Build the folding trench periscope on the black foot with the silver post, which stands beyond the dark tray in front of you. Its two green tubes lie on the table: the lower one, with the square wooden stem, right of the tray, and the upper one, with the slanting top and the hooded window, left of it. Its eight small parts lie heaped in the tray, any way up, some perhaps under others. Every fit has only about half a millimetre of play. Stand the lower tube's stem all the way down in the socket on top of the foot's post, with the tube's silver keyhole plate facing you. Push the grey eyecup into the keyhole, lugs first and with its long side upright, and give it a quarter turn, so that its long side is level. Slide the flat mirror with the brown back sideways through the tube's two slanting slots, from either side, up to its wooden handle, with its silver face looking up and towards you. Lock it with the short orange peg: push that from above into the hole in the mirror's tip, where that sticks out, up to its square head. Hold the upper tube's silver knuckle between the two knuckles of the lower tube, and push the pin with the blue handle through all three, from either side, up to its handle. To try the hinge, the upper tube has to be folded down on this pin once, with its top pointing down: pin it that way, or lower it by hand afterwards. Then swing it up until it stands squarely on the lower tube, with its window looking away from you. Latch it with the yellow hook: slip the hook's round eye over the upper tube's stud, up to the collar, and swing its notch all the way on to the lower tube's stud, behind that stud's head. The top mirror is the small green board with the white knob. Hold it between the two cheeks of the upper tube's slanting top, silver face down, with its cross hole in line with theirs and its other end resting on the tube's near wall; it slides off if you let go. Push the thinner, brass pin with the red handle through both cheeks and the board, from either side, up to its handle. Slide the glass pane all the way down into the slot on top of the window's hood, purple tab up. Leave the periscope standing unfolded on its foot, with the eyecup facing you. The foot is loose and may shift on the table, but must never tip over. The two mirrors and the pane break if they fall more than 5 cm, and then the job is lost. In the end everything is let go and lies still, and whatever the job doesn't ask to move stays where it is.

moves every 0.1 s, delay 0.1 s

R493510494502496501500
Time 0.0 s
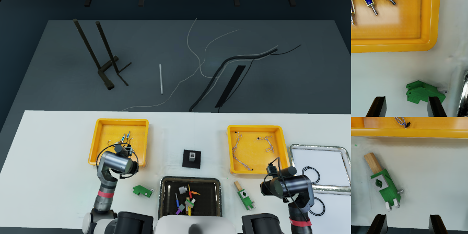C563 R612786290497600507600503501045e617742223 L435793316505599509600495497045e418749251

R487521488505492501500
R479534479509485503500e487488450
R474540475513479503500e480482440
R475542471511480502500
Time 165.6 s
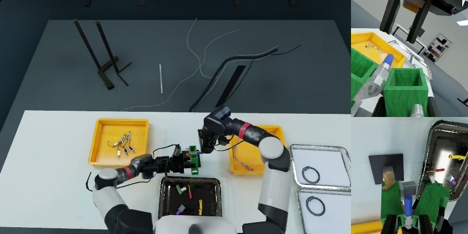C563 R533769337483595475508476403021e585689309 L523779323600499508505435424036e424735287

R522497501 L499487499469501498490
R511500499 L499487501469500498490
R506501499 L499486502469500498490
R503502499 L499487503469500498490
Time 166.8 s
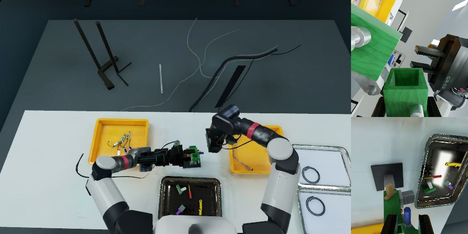C563 R540768337484595475507476403021e591687307 L522765330600500508496417555036e423718296

L500495513469500497490
L500497514470500497490e507499505
L500498513470501497490e507502503
L500499513471500497490
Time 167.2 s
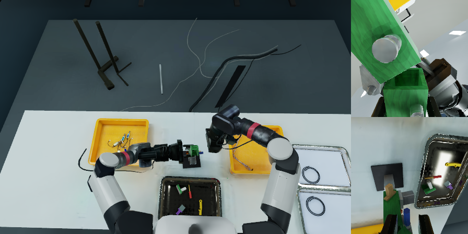C563 R540768337484595475507476403021e591687307 L522765335600501508493451587036e426716299

L500500512473500497490
L500500510478500497490
L500500508482500497490
L500500506487500498490
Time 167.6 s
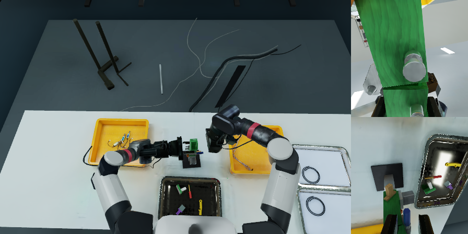C563 R540768337484595475507476403021e591687307 L521766339600501508492487599036e429717300

L500499504491500499490e500506498
L500498503496500499490e498505497
L499498502
L500498501
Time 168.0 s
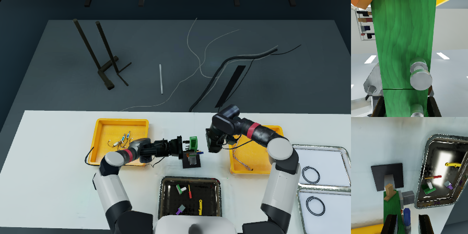C563 R540768337484595475507476403021e591687307 L521766340600501508492498600036e430719300

L500498501
L500497502
L500497502
L500498501
hold
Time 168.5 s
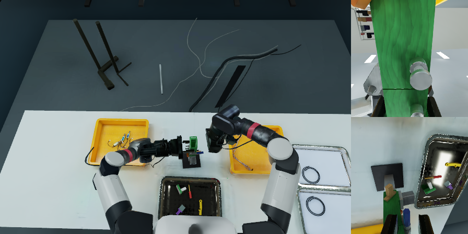C563 R540768337484595475507476403021e591687307 L521766341600501508492498600036e430719300

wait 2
L500500500500500500514
L500500500500500500509
L500500500500500500508
L499502499
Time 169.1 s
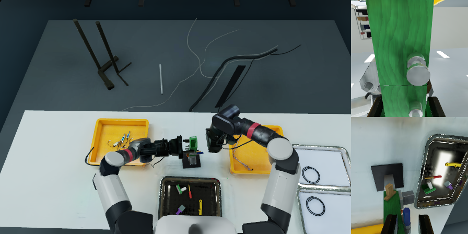C563 R540768337484595475507476403021e591687307 L521765341600500508492498600043e430719300

L489502498
L478502498
L480503496
L487503496501500502500
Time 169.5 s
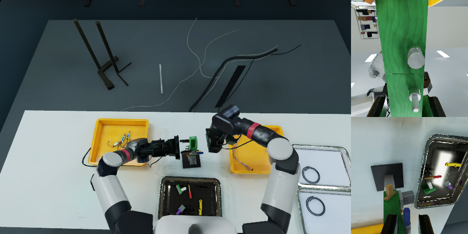C563 R540768337484595475507476403021e591687307 L517765340600500508492498600044e427718299

L493503492502500503500
L494504492502500504500e487499492
L495504489502500504500e487499492
L496503489503500503500
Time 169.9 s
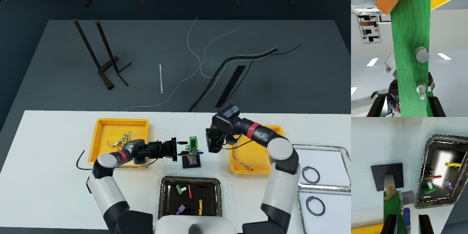C563 R540768337484595475507476403021e591687307 L514766338600504508492494600044e423716297

L498506477507501508500
L499510467511501514500
L501513452518504522500
L504515443523507528500
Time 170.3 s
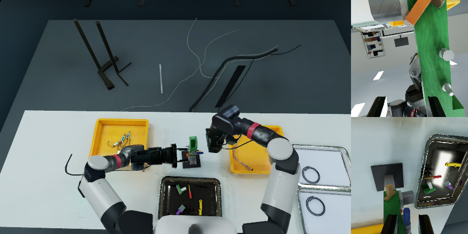C563 R540768337484595475507476403021e591687307 L513770327598519508496479598044e416711294

L507513441525512531500
L509512444525515533500
L510512447524519533500
L511513447522523533500
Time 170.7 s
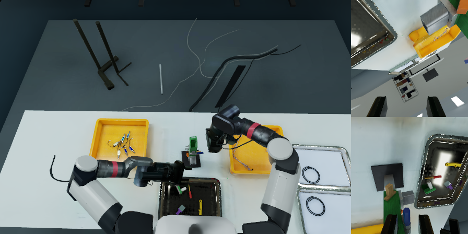C563 R540768337484595475507476403021e591687307 L515777305580559507529451582044e414701293

L513517449520527533500
L514521449517529533500
L517530455513531532482e601510532
L520536460510532532482e605523514
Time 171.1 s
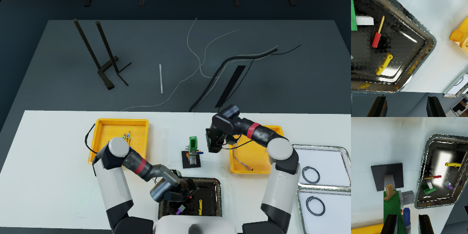C563 R540768337484595475507476403021e591687307 L520788283540592503583462541037e448695309

L525543475505527528489
L527547487503526524500
L520545499502519518500e551537483
L514539498501513513500e524547483
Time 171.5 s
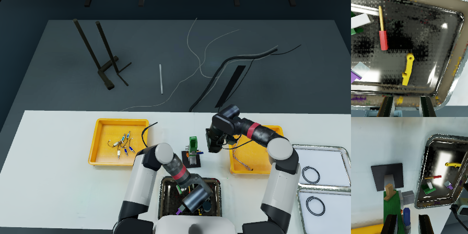C563 R540768337484595475507476403021e591687307 L528804276509600501599491508026e480702308

L506530495499504507500
L503520496
L499511500e492517497
L499504499e492513499
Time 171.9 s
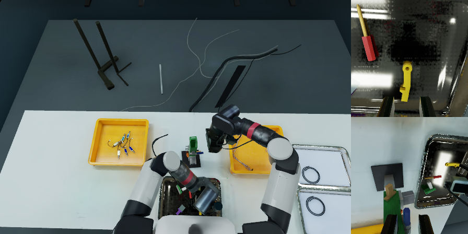C563 R540768337484595475507476403021e591687307 L531814276500600501600500501026e485714304

hold
hold
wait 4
L500506501
L500513500
